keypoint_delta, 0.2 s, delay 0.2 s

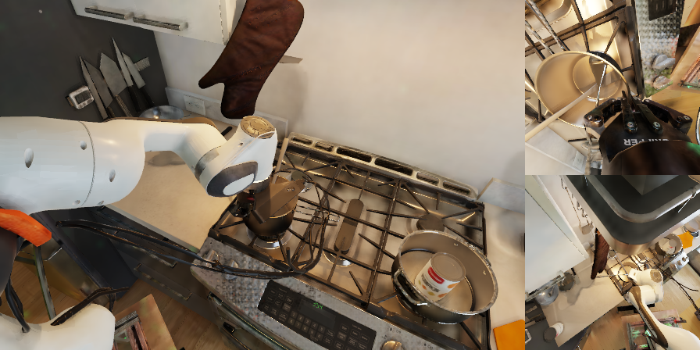R -47 655 510, -11 98 15, -73 3 -69, 7. Camera 788, 0 70 71, 100 1 0

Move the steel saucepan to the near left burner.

R502508503499501498509501507
